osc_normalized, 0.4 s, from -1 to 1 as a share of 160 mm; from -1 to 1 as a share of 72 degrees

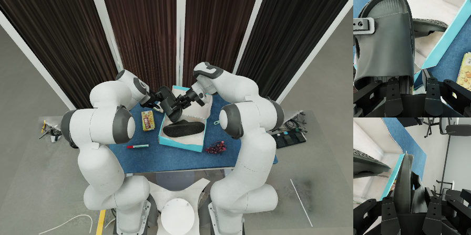R 508 35 219, -40 76 -50, -23 45 86, 43. L 551 129 193, 5 -55 -83, -37 77 -53, 34. Camera -149 8 1164, 53 2 -85, 2 -100 0

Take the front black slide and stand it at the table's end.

[-0.003, 0.000, 0.000, 0.000, 0.000, 0.000, 0.88, -0.002, 0.003, -0.002, 0.000, 0.000, 0.000, 0.19]
